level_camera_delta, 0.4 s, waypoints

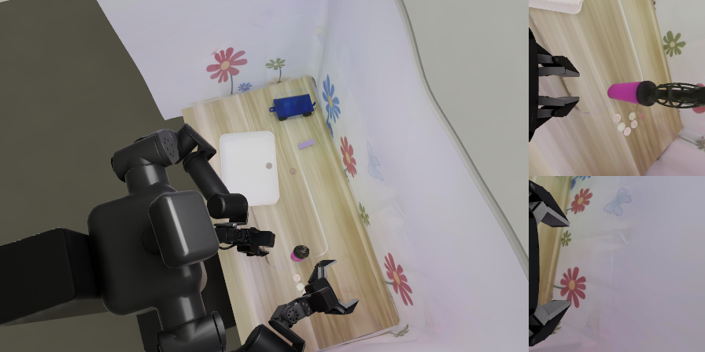R 233 1089 29, 83 32 45, 46 3 -89, 107. L 5 1362 145, 55 83 -8, -13 -1 -99, 34. Camera 1430, 0 96 28, 100 0 0

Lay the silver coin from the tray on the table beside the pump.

R500500500500500500500 L520497651502488523501
